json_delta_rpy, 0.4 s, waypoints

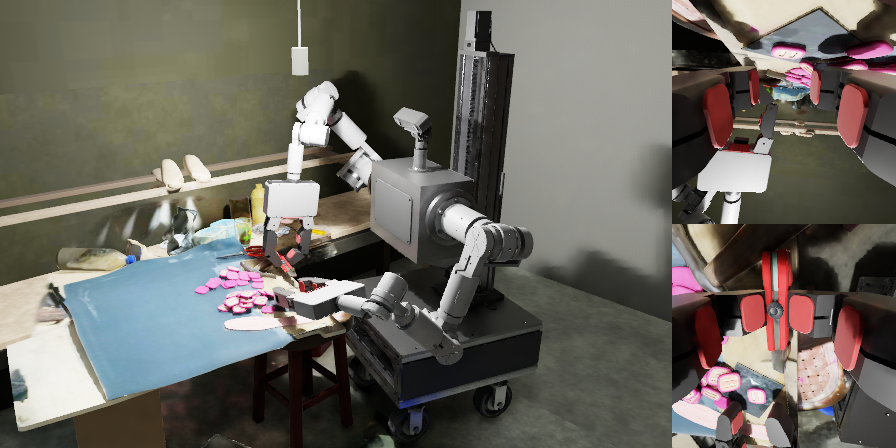R 453 -218 41, 12 1 -99, -99 -3 -12, 3. L 500 -20 44, 20 -95 -26, 98 21 -1, 74. Base. Camera 1001 1546 855, -36 -87 -34, -92 38 0

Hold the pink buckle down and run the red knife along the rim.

{"right": {"position": {"x": -0.7, "y": -0.3, "z": -3.6}, "rotation": {"roll": 0.0, "pitch": 0.0, "yaw": -0.1}, "grip": 0.00}, "left": {"position": {"x": 0.1, "y": 0.1, "z": -0.1}, "grip": 0.66}}
